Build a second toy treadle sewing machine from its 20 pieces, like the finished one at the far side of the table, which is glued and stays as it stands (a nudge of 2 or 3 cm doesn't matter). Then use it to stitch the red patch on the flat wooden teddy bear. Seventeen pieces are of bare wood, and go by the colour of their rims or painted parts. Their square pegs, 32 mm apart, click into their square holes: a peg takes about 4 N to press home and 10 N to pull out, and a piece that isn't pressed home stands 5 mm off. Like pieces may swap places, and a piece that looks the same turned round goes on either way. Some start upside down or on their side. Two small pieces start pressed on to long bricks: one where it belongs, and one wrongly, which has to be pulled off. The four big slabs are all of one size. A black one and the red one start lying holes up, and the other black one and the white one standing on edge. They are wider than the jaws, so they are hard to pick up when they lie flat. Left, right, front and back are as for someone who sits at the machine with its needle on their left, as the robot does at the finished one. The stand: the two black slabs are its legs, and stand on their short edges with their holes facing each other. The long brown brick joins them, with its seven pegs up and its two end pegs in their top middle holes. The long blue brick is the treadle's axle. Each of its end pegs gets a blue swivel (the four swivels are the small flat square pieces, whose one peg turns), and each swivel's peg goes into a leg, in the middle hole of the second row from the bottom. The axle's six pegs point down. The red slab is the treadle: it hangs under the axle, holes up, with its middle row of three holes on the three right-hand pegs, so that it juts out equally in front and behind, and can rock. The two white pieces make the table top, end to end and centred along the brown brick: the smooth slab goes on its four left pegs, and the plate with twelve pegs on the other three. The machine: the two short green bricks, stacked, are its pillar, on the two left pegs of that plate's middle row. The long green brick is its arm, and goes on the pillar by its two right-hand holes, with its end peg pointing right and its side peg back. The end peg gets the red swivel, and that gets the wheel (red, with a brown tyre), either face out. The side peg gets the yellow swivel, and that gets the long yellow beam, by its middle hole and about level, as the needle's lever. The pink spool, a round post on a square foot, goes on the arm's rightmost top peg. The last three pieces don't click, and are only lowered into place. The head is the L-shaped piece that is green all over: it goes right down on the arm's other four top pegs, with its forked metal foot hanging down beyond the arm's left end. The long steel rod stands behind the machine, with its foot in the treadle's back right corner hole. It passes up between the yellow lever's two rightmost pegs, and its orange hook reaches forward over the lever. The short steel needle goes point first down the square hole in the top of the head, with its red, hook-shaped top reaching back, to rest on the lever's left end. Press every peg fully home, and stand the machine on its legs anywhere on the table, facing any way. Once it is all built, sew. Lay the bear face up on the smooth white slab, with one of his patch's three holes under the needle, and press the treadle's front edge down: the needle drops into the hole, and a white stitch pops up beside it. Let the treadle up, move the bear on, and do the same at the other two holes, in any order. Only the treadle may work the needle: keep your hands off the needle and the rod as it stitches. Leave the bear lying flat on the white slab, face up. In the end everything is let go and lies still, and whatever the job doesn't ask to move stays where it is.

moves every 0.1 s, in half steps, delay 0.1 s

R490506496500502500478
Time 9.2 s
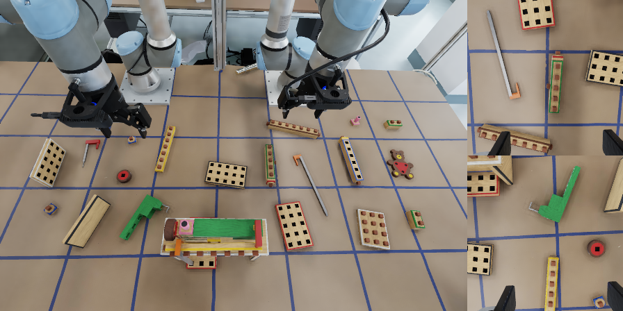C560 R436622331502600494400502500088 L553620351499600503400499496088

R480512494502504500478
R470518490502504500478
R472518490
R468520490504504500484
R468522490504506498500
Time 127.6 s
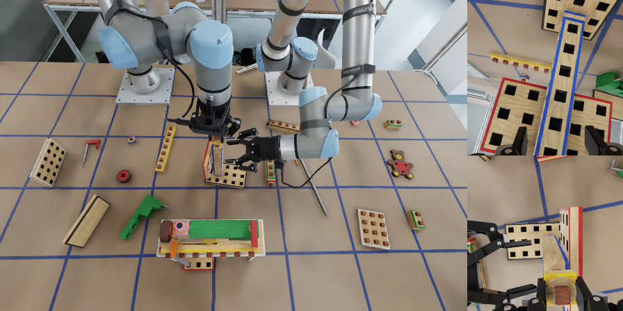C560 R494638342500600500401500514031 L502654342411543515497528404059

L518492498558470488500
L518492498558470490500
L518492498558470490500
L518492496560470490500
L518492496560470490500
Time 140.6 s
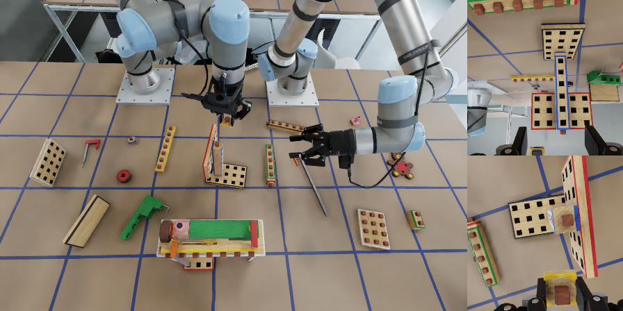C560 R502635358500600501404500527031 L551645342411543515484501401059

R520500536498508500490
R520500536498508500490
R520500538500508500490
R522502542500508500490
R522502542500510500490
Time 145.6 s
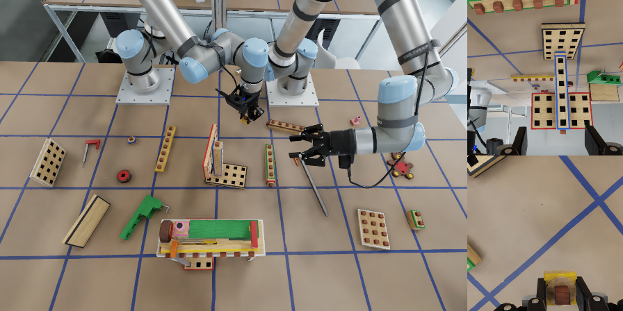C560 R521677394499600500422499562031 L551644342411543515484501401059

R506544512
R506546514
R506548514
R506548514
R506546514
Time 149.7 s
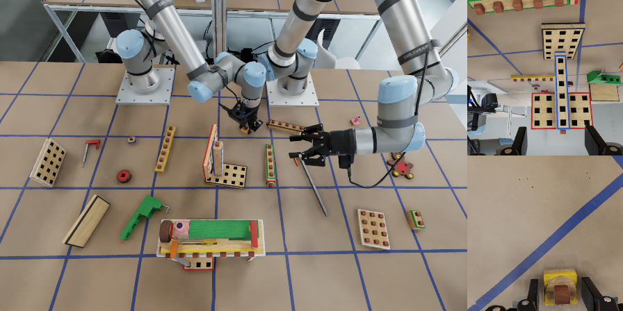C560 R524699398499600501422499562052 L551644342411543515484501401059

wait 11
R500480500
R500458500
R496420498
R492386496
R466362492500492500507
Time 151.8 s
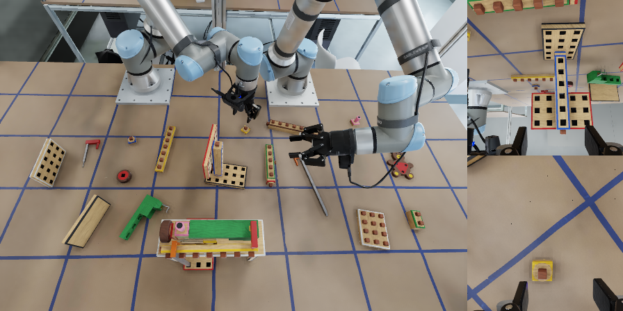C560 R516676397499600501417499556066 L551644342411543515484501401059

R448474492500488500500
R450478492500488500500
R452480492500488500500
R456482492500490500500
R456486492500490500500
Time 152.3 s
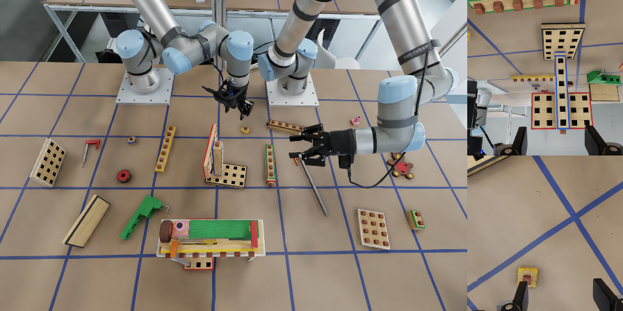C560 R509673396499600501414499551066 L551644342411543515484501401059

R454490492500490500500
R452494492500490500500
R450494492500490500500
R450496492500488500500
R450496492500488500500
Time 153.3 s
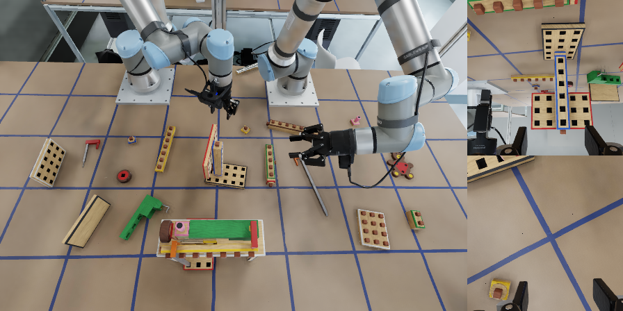C560 R495671394499600501409499541066 L551644342411543515484501401059

R450498492500488500500
R450498492500488500500
R450498492500488500500
R450498492500488500500
R454498494500490500500
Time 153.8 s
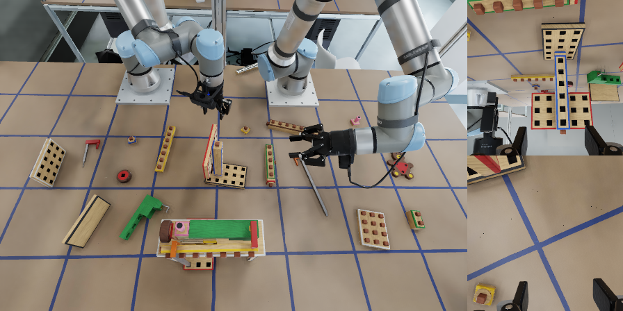C560 R488671393499600501406499535066 L551644342411543515484501401059

R452498492500490500500
R452498492500490500500
R452498492500490500500
R450498492500488500500
R450498494500488500500
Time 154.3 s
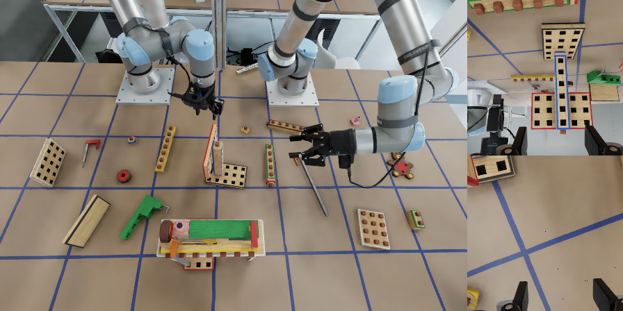C560 R480671392499600501405499530066 L551644342411543515484501401059

R450498494500488500500
R450498494500488500500
R452498494500490500500
R452500494500490500500
R452500492500490500500
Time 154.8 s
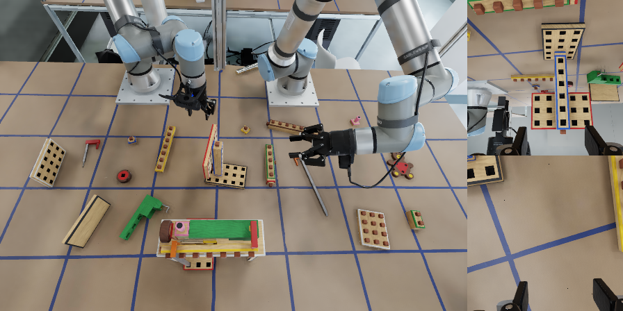C560 R473671391499600501403499524066 L551644342411543515484501401059

R452500492500490500500
R452498492500490498500
R450498492500488498500
R450498494500488498500
R450498494500488500500
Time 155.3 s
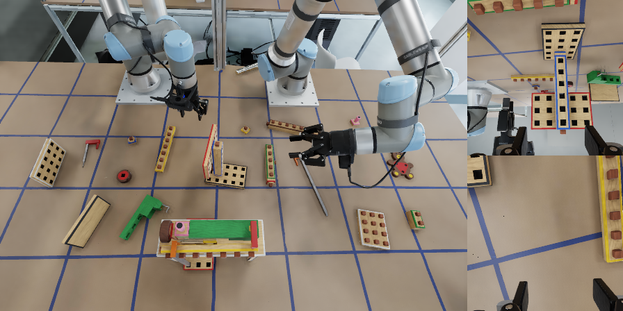C560 R466671390499600501402499519066 L551644342411543515484501401059

R454498494500490500500
R454500494500490500500
R452500494500490500500
R452500492500490500500
R450498492500488500500
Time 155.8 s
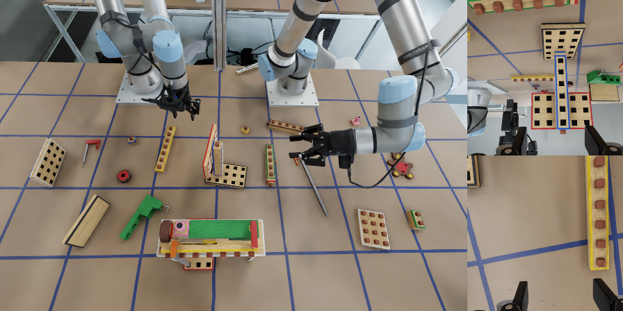C560 R458671389499600501401499513066 L551644342411543515484501401059

R450498492500488500500
R450498494500488500500
R450498494500488500500
R454500494500490500500
R454500494500490500500
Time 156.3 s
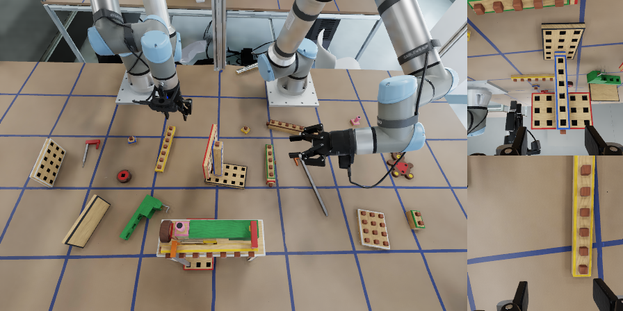C560 R451671388499600501400499507066 L551644342411543515484501401059

R452500494500490500500
R452500494500490500500
R450498494500488500500
R450498494500488500500
R450498492498488500500
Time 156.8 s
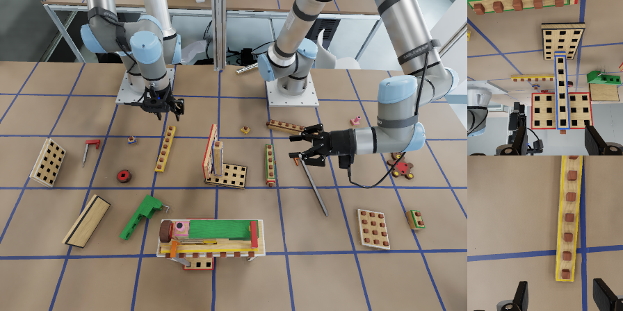C560 R444671387499600501400499501066 L551644342411543515484501401059

R450498492498488500500
R454500494500490500500
R454500494500490500500
R454500494500490500500
R452500494500490498500
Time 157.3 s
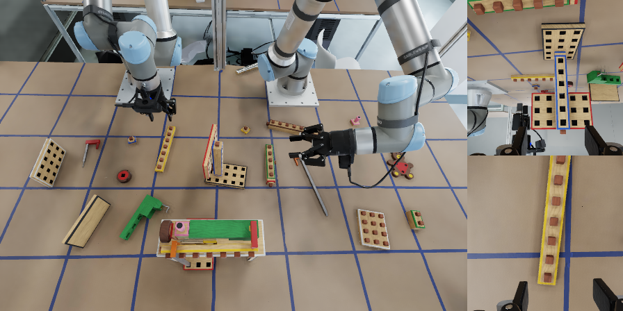C560 R437671386499600500400499495066 L551644342411543515484501401059

R450498494500490498500
R450498492500488498500
R450498492500488500500
R450500492500488500500
R454500494500490500500
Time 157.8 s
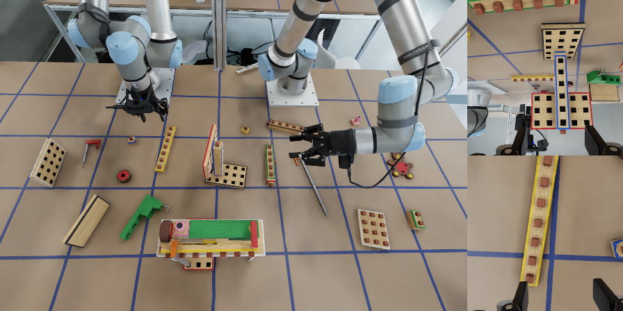C560 R430671385500600500401500490066 L551644342411543515484501401059

R454500494500490500500
R452500494500490500500
R452500494500490500500
R452500494500488500500
R450500494500488500500
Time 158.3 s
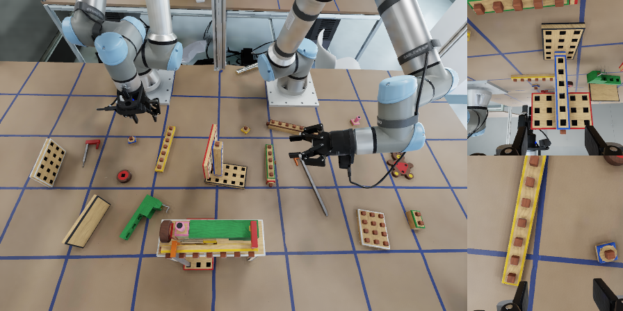C560 R422671384500600500401500484066 L551644342411543515484501401059

R450502494500488500500
R450502494500488500500
R454502494500490500500
R454504494500490500500
R454508494500490500500
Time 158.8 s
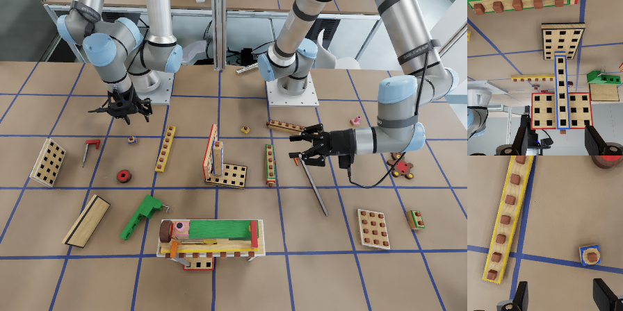C560 R415671383500600501402500478066 L551644342411543515484501401059

R454510494498490500500
R454512494498488500500
R454514494500488500500
R454516492500488500500
R454516492500488500500
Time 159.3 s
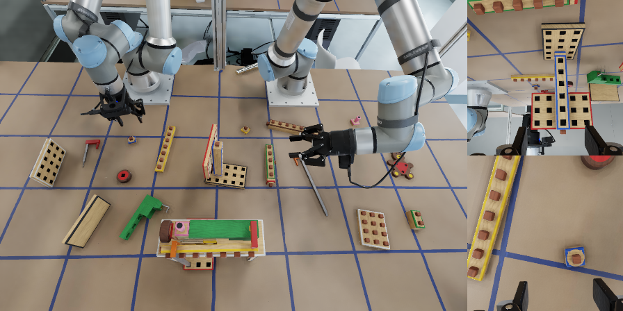C560 R408673382500600500404500472066 L551644342411543515484501401059

R458514494500490500500
R466520496500492500500
R474524496
R482526498
R488528498
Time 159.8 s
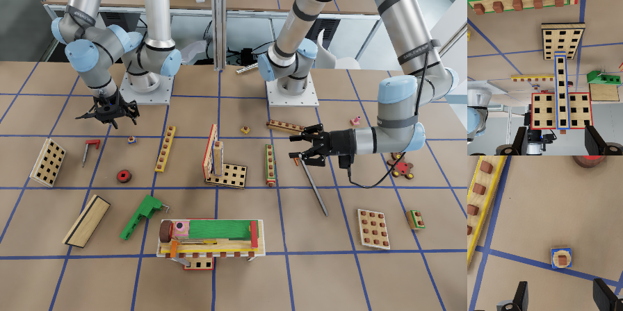C560 R403676381500600500405500468066 L551644342411543515484501401059

R490526498
R492526498
R492524498
R494522500
R494518500500498498500
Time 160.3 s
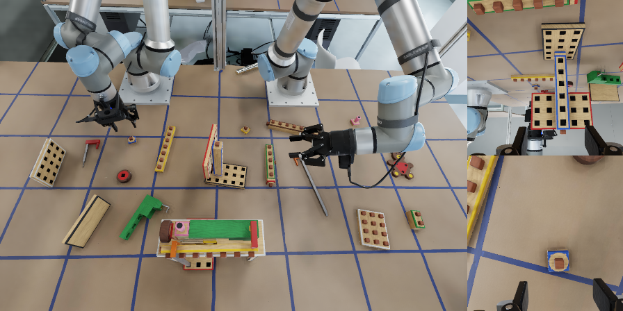C560 R402680381500600500405500468066 L551644342411543515484501401059

R494516500
R496514500
R496514500
R496512500
R496512498
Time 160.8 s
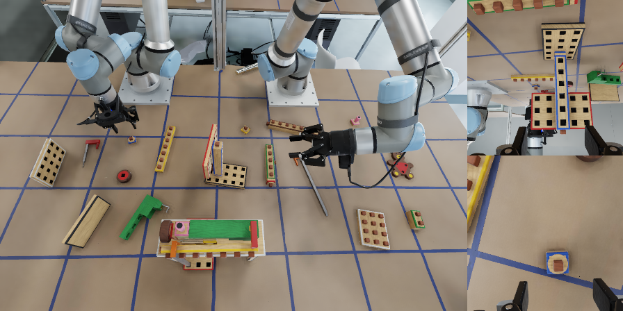C560 R401682381500600500406500467066 L551644342411543515484501401059

R496510498
R496510498
R498508500
R498508500
R498508500
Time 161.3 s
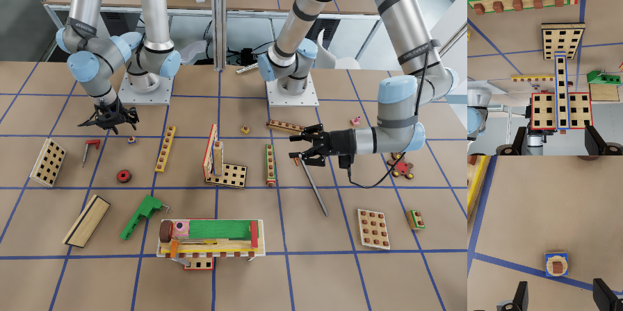C560 R401684381500600500406500467066 L551644342411543515484501401059

R498508500
R496508500
R496508500
R496508500
R498508500
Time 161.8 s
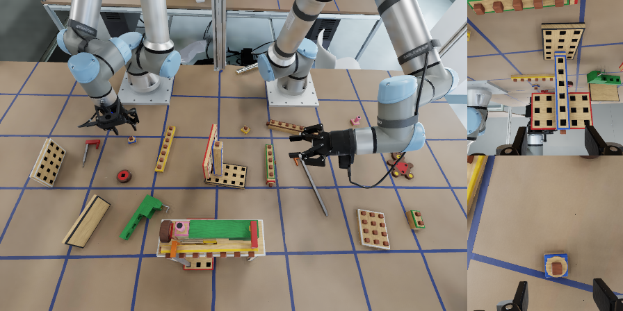C560 R401685381500600500406500467066 L551644342411543515484501401059

R498506500
R498504498
hold
hold
hold
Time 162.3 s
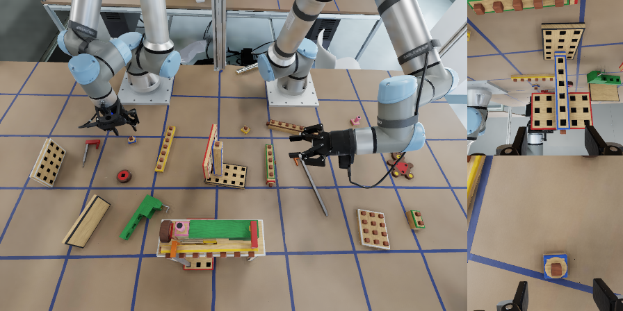C560 R400686381500600500406501467066 L551644342411543515484501401059

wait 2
R500510500500498500500
R502520500
R502530500
R504530500
R504530500
R504528500
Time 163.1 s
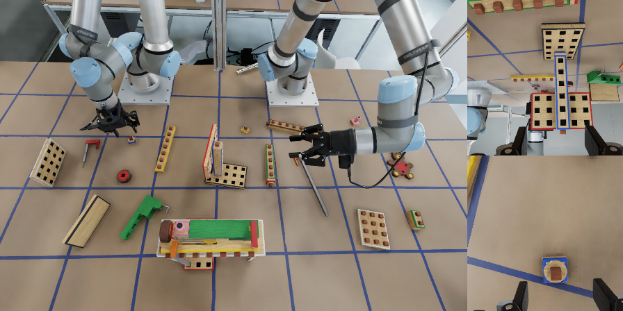C560 R400689381500600500406500466066 L551644342411543515484501401059

R502528502
R502526502
R502526502
R502524502
R502522502
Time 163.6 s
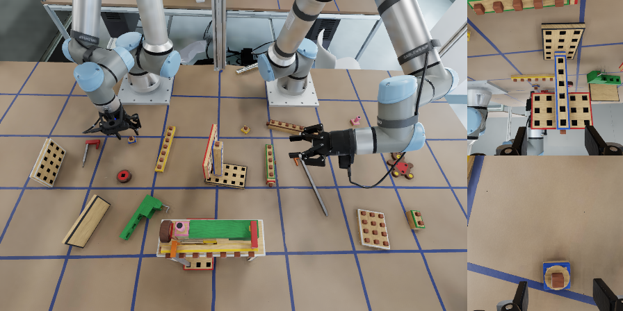C560 R400693381500600500406500466066 L551644342411543515484501401059

R502520502
R502518502
R502516502
R502514502
R502512502
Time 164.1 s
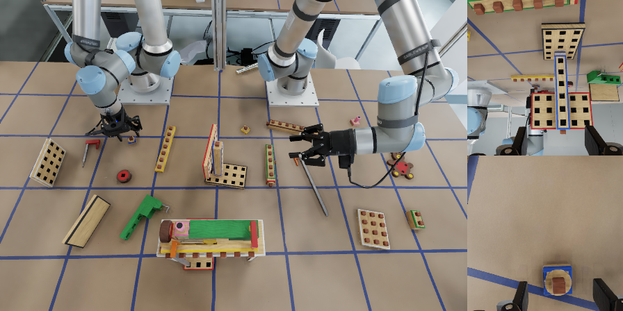C560 R400695381500600500406500466066 L551644342411543515484501401059

R502510502
R502510502
R502510502
R500510502
R500510502
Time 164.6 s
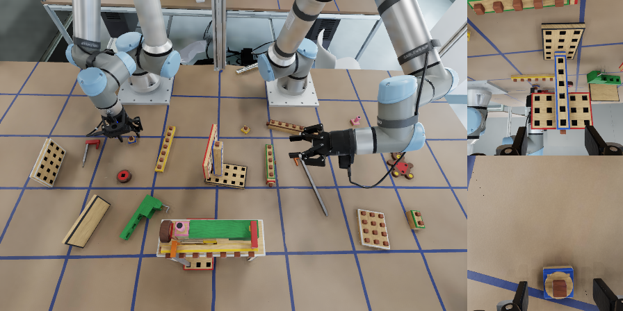C560 R400697381500600500406500466066 L551644342411543515484501401059

R500510500
R502508500
R502508500
R502508502
R502508502
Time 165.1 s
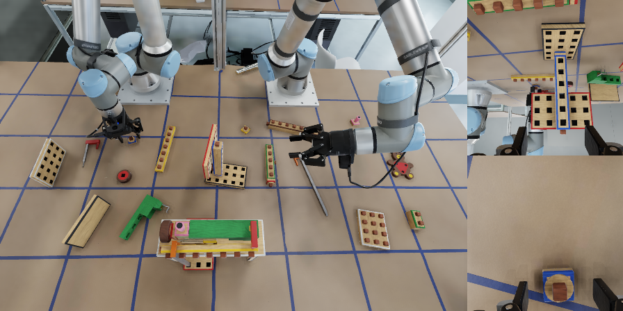C560 R400698381500600500406500466066 L551644342411543515484501401059

R502510502
R502508502
R502506502
R502504502
R502502502500498500460
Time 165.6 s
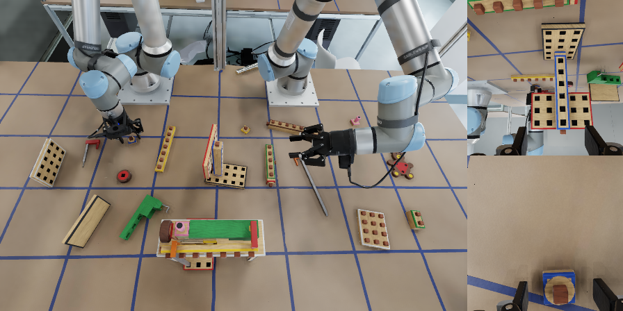C560 R400699381500600500406500466066 L551644342411543515484501401059

R500502502500498500460
R500500502500498500460
hold
R500500500500500500460
R500500500500500502460
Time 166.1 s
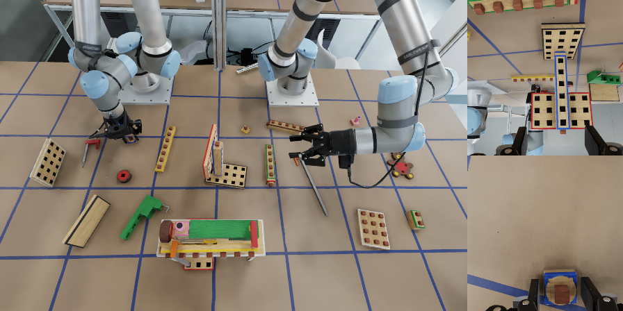C560 R401699381500600500406501465031 L551644342411543515484501401059

R500500498500502502469
R500500498500502502470
R500500500500500500470
hold
R498500500
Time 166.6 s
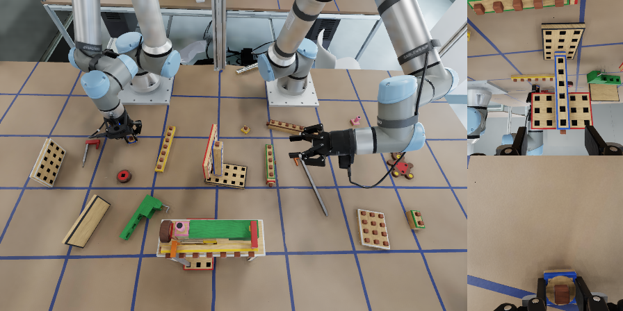C560 R401699381500600500406500466031 L551644342411543515484501401059

R500500500
R500500500
R500500500
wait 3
R500486500 L504504506508494500507
R500474500 L506508512514486498507
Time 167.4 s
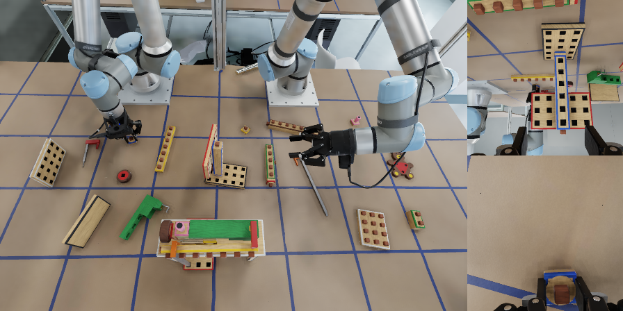C560 R401699381500600501406500465031 L551644342411543515484501401059

R500464498 L510512518522480496507
R500466498 L510510516520480496507
R504462496 L510508516518482496500
R508460496 L508508514516484496500
R510458494 L508506514516484496500
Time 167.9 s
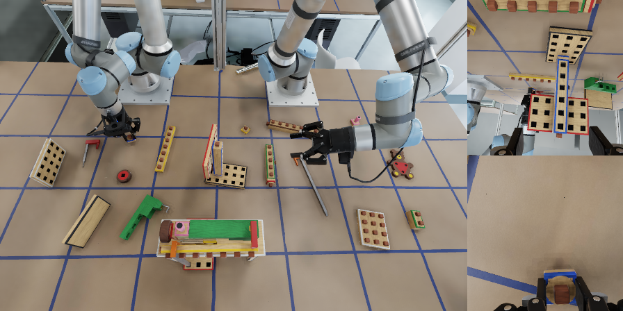C560 R401695381500600501406500465031 L552646345411543511493511401066

R514454494 L508508514516484496500
R514454494 L508508514516484496500
R516452494 L508508514516484496500
R512462496 L506506510512488498500
R514462494 L506504510512488498500
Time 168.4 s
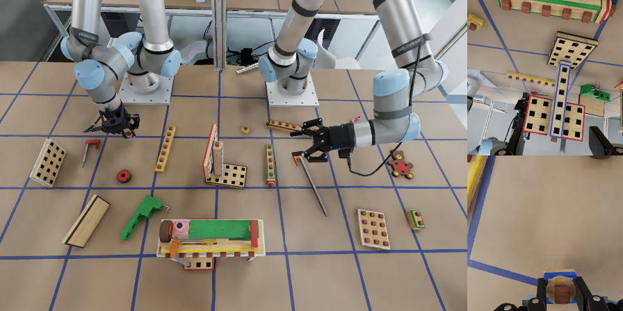C560 R403688380500600501406501465031 L553647347411544508501519402066

R516462494 L506504508510490498500
R518460492 L506504510512488498500
R518458492 L506506510512488498500
R520456492 L506506510512488498500
R520454492 L506506510512488498500
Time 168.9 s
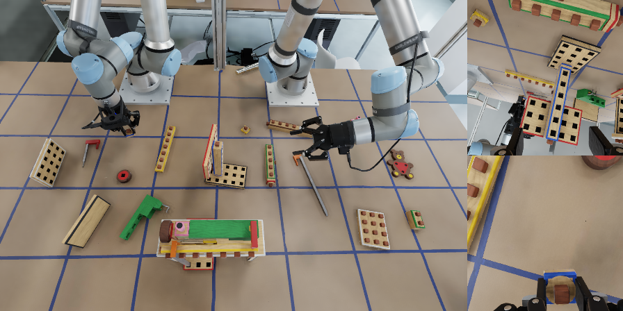C560 R405682379500600501406501465031 L554648348411545505507525403066

R520454492 L506506510512488498500
R518460492 L506506510510488498500
R518460492 L506506510512488498500
R518460492 L506506510512488496500
R520458492 L506506510512488496500
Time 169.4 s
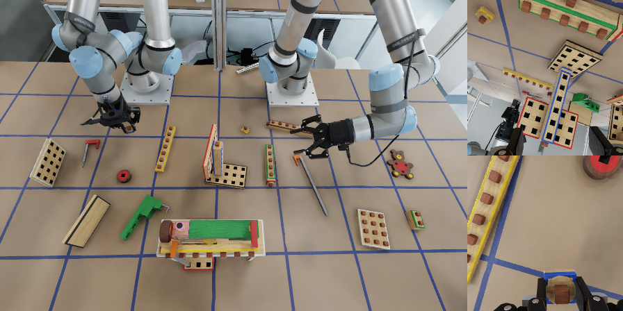C560 R408676378500600501406501465031 L555649350411546503513531406066

R520456492 L506506510512488496500
R520456492 L508506510512488496500
R520454492 L508506510512488498500
R522454492 L508506512512488498500
R518460492 L506506510512490498500
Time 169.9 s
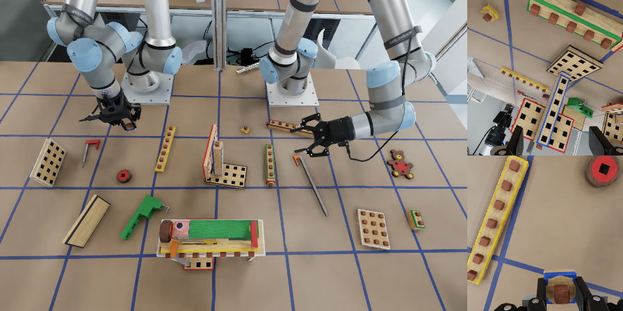C560 R410670377500600501406501465031 L556650351412547501519536409066

R518460492500502502490 L506506510512488498500
R518460492500504502490 L506506510512488498500
R520458492500506502490 L506506510512488496500
R520458492498506500490 L506506510512488496500
R522456492498506500490 L506506512512488496500
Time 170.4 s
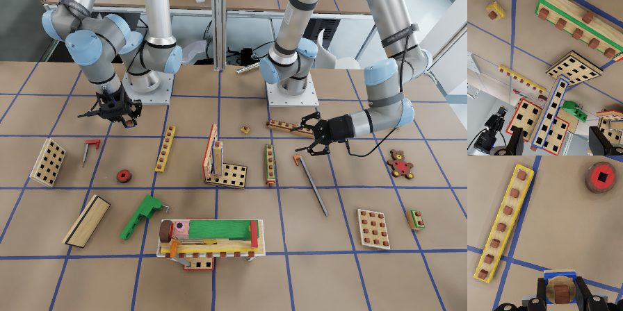C560 R413664376500600501406500467031 L556651353412548498524542413066

R522456492498506500490 L508506512512488496500
R522454492500506500490 L508506512512488498500
R520460492 L506506510512490498500
R518460492500506500490 L506506510512490498500
R520460492500506500490 L506506510512488498500
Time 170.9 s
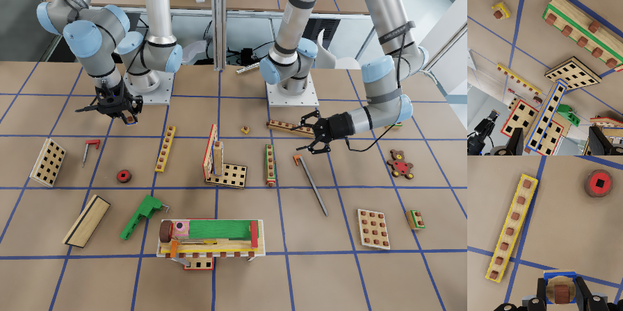C560 R416658374500600500405500469031 L557652354413549496530547417066

R520458492500506500490 L506506510512488498500
R520456492500508500490 L506506510512488496500
R522456492500508500490 L508508512512488496500
R522456492500508500490 L508508512512488496500
R522454492500506500490 L508508512512488496500
